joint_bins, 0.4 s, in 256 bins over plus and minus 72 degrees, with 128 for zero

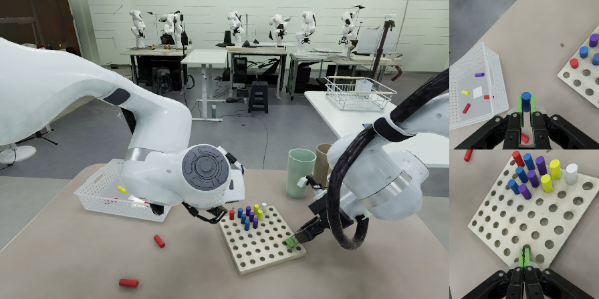R joints 68 -8 -48 -151 62 146 -84, 399 -169 31, 4 65 -76, 79 -49 -38, 0. L joints -32 -4 -14 -138 63 141 -61, 451 78 112, 66 14 -73, -36 -80 -48, 12. Camera -87 -11 565, 88 4 -48, 5 -100 1

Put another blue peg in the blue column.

128 128 128 128 128 128 128 1 124 135 122 129 157 128 81 0
